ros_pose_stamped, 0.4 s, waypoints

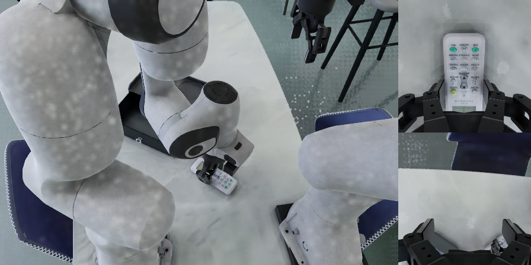R 326 -228 319, -1 -1 -100, -100 -3 1, 85. L 181 0 27, 0 0 -100, -70 71 0, 47. Camera -245 110 816, 58 -9 -81, -15 -99 0
right_pose: {position: {x: 0.3264, y: -0.2285, z: 0.3187}, orientation: {x: 0.717, y: -0.697, z: 0.002, w: 0.006}}
right_gripper: {position: 0.0849}
left_pose: {position: {x: 0.1810, y: 0.0001, z: 0.0273}, orientation: {x: -0.380, y: 0.925, z: 0.000, w: 0.002}}
left_gripper: {position: 0.0471}

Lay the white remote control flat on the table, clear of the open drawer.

left_pose: {position: {x: 0.1824, y: -0.0009, z: 0.0276}, orientation: {x: -0.378, y: 0.926, z: -0.002, w: 0.003}}
left_gripper: {position: 0.0850}
